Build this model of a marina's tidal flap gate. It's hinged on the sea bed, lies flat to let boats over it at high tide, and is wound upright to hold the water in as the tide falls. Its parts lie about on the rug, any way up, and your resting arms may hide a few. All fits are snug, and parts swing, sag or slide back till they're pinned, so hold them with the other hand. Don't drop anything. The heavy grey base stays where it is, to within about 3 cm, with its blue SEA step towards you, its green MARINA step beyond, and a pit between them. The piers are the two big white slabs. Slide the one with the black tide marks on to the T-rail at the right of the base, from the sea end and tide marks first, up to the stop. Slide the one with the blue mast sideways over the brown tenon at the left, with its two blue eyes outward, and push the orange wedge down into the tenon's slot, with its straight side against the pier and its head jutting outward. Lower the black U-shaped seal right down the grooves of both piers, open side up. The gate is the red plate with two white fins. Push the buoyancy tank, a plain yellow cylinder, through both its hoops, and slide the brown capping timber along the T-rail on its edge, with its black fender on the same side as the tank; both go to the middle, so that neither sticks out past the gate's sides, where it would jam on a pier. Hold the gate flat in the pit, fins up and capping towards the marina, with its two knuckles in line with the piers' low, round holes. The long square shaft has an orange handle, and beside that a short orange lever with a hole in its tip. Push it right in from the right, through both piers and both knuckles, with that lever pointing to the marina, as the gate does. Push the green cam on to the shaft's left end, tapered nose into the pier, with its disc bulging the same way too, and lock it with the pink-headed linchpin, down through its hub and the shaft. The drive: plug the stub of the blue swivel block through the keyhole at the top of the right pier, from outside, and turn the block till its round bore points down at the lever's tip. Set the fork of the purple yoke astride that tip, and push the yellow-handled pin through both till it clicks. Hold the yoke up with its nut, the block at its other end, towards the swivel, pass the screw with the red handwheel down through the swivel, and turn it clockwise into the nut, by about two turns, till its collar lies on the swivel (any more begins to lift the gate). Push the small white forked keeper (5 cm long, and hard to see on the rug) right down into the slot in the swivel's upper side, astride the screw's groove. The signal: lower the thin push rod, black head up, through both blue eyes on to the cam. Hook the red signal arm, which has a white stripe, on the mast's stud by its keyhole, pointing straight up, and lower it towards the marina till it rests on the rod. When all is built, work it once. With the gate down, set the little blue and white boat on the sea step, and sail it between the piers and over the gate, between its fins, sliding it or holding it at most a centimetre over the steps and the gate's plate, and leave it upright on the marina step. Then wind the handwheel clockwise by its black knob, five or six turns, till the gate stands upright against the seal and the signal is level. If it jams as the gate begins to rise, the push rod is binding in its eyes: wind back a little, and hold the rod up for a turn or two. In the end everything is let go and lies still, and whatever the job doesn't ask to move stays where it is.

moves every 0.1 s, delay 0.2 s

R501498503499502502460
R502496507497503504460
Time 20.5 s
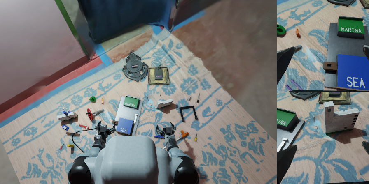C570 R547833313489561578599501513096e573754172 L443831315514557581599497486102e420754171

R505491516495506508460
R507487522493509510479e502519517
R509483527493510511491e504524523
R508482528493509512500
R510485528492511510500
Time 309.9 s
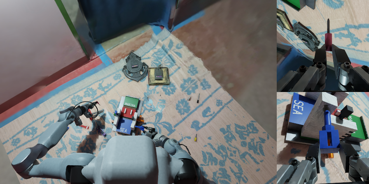C570 R507850305439561551521451585028e596763199 L419841356549568555416553510010e363740242

L527509507507517500490e514523515
L526509507506516500490e515522517
L523510504506516501490
L520511502506517501490
L517513496505517501490
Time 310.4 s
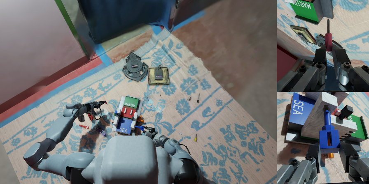C570 R507850305439561551521451585028e596763199 L435846358565562544424548543010e369750251

L513514493504517501490
L511514490504518502490
L511515490504518502490
L511514489504517501490
L511515489504517501490
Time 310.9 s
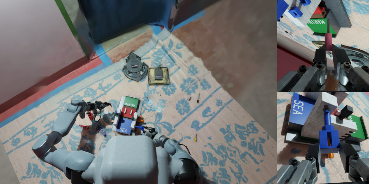C570 R507850305439561551521451585028e596763199 L444853353576561523445541573010e376755262

L509514490504516502490
L508512493503513501490
L506509494502510501490
L503509496501506501490
L502508497501504500490
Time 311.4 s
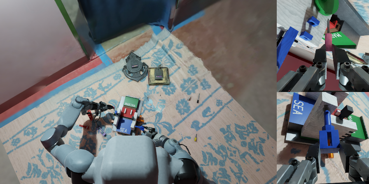C570 R507850305439561551521451585028e596763199 L449858348579561507464536586010e381758270

L501508496501503500490
L501507496501503501490
L501505498
L502505499
L501507497
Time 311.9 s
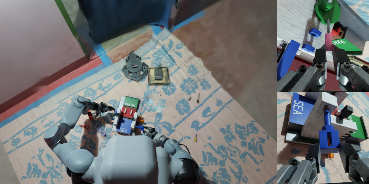C570 R507850305439561551521451585028e596763199 L450861346578562504468535588010e384759272

L500505497
L500503498
hold
hold
hold
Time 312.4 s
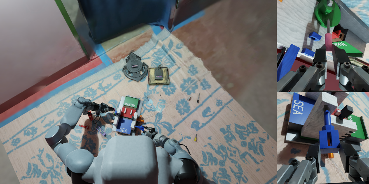C570 R507850305439561551521451585028e596763199 L450863345578562503469535588010e385760274

L501502499498501501490
L501503499497501501490
L502502501497501501490
L501503500496501502490
hold
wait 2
